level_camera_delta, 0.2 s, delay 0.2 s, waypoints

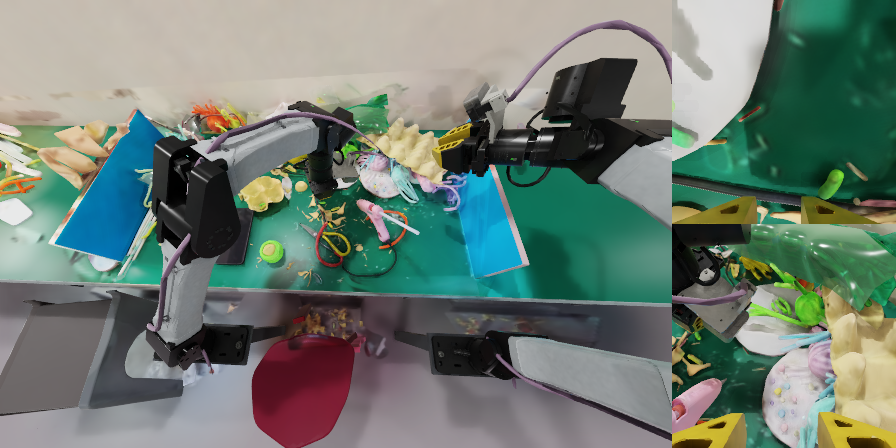R 205 325 316, -72 48 50, 58 1 82, 29. L -52 514 342, -6 99 8, 35 10 -93, 17. Camera 550, -2 91 42, 100 2 0

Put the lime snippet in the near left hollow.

R500500500501499501501 L503494481489514495501
